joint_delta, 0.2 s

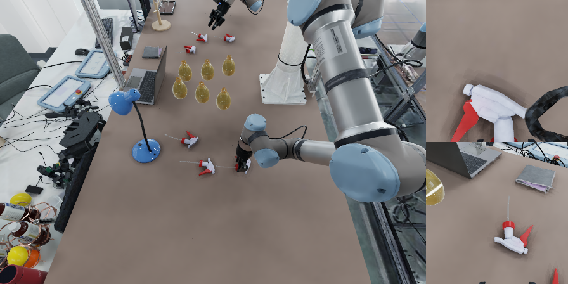R joints 37 -106 111 -24 90 40, 440 -438 154, 56 32 -77, 49 -87 0, 49. L joints -27 -65 -111 -138 -101 104, 275 564 34, 12 3 -99, -9 100 2, 49. Camera 368 1117 1009, 3 -58 -82, -100 -3 -1

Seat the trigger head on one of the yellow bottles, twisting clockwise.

R500500500500500500499 L507486521491504494499
